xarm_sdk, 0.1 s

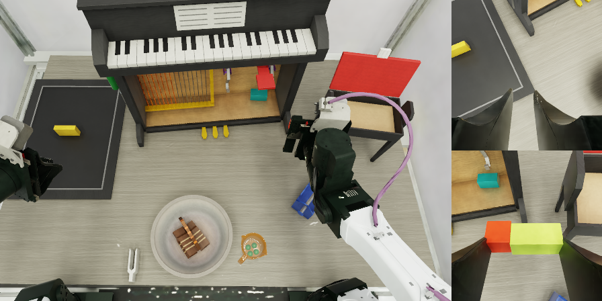R 377 -246 179, 95 -5 -32, -6 -100 -4, 75. L 258 289 247, 79 -36 -50, -41 -91 0, 26. Camera 12 -44 826, 43 -2 -90, 0 -100 2
right.set_servo_cartesian([376.9, -245.5, 178.8, -172.8, -71.3, -10.4])
right.set_gripper_position(731)
left.set_servo_cartesian([258.2, 289.0, 247.5, -179.6, -60.1, -24.8])
left.set_gripper_position(251)

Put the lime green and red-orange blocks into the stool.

right.set_servo_cartesian([360.1, -270.7, 186.7, -172.8, -65.7, -11.1])
right.set_gripper_position(545)
left.set_servo_cartesian([258.2, 289.0, 247.6, -179.6, -60.1, -24.8])
left.set_gripper_position(252)
